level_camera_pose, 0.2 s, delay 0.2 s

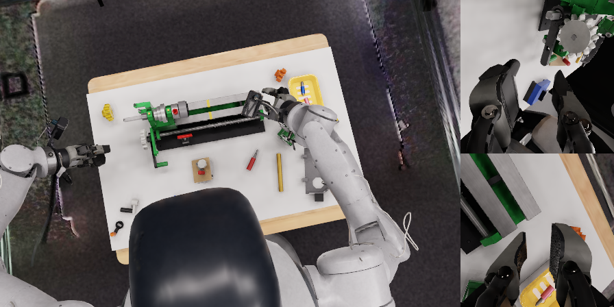R 109 1236 348, -44 73 52, 34 -40 85, 22. L -358 1251 191, 73 64 25, 55 -76 35, 28. Camera 1361, 0 99 15, 100 0 0
R527809337456573552534460585022 L411813298573564525555424535028

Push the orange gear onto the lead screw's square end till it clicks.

R538812345463577553542463583021
